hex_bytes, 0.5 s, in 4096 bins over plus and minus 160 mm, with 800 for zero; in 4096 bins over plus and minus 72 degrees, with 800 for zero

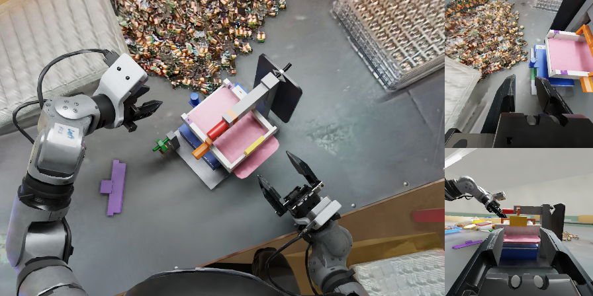R 93 602 143, -61 -41 68, 75 -3 66, 58. L -125 582 267, 54 66 52, 69 2 -73, 31. Camera 718, 0 96 28, 100 0 0

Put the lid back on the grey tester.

done
